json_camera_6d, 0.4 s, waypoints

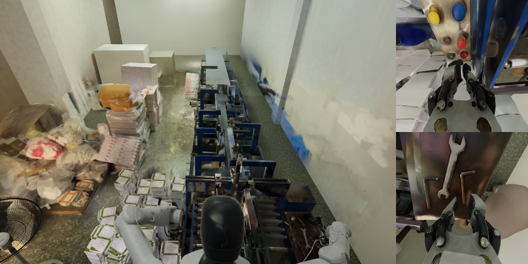R 781 703 1351, -2 59 80, 98 -15 13, 25. L -150 699 1399, 1 80 60, 99 7 -11, 0. Camera 1634, 0 -83 -55
{"right": {"position": [0.781, 0.703, 1.351], "rotation": [-0.195, -0.790, 0.581, 0.981, -0.148, 0.129], "gripper": 0.025}, "left": {"position": [-0.150, 0.699, 1.399], "rotation": [0.133, -0.598, 0.791, 0.991, 0.073, -0.111], "gripper": 0.000}}

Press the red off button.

{"right": {"position": [0.780, 0.702, 1.351], "rotation": [-0.195, -0.791, 0.580, 0.981, -0.147, 0.128], "gripper": 0.024}, "left": {"position": [-0.146, 0.713, 1.409], "rotation": [0.134, -0.597, 0.791, 0.991, 0.073, -0.113], "gripper": 0.000}}
